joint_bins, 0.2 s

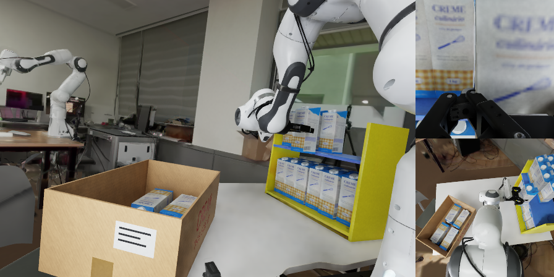R joints 3 33 -9 -104 -90 101 -46, 635 -308 381, 6 -100 -4, -100 -6 3, 68. Camera -176 382 359, 96 -29 -7, -28 -95 12

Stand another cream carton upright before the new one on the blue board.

128 128 128 129 129 128 127 88
